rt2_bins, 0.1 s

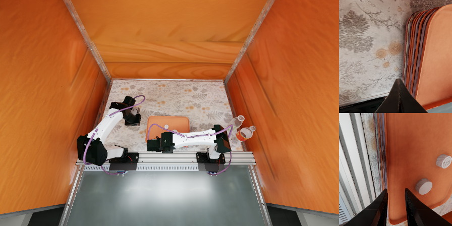R 67 0 142, 37 -3 -93, 93 1 37, 24. L 201 204 137, 5 -28 -96, 2 -96 28, 0. Camera -176 4 944, 50 -2 -86, 0 -100 2

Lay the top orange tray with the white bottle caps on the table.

0 129 128 124 129 128 128 191 128 128 128 128 128 128 255
